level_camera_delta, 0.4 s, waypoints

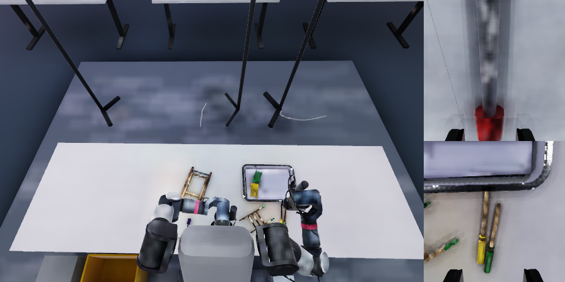R 427 1236 333, 5 99 10, 100 -4 -5, 45. L 41 1377 220, -1 97 -26, 100 0 -4, 37. Camera 1400, -1 85 53, 100 1 0

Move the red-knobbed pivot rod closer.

L500505500500500500501
